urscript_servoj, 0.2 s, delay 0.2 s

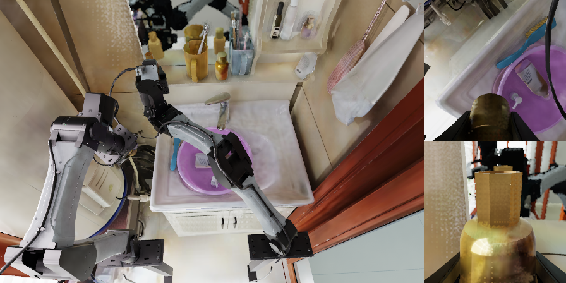R joints 46 140 127 18 41 -4, 546 160 318, 99 8 7, 8 -100 1, 52. L joints -6 71 86 -82 4 -53, 246 213 269, 36 -11 -93, 66 -67 34, 30. Camera -134 -32 870, 55 -1 -83, -5 -100 -2
servoj([0.8041, 2.4391, 2.2159, 0.3111, 0.7221, -0.0678]) # right
rq_move(121) # right
servoj([-0.1025, 1.2453, 1.4924, -1.4359, 0.0669, -0.9252]) # left
rq_move(177) # left

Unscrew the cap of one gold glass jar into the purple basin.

servoj([0.8040, 2.4520, 2.2387, 0.3003, 0.6964, -0.0647]) # right
rq_move(227) # right
servoj([-0.1025, 1.2499, 1.4907, -1.4371, 0.0669, -0.9251]) # left
rq_move(255) # left
